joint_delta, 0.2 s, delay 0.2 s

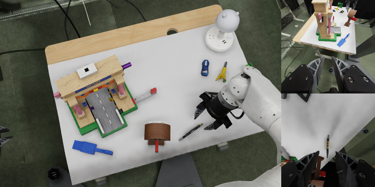R joints -69 -30 43 -69 176 31 -68, 286 -322 92, -16 47 -87, -93 -37 -2, 48. L joints 26 -15 2 -78 -39 -6 -56, 389 328 222, 15 -60 -78, -97 -24 0, 21. Camera 83 -37 1230, 31 -8 -95, -26 -96 0

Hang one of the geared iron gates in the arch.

R447470576498472480481501 L500500500500500500500501
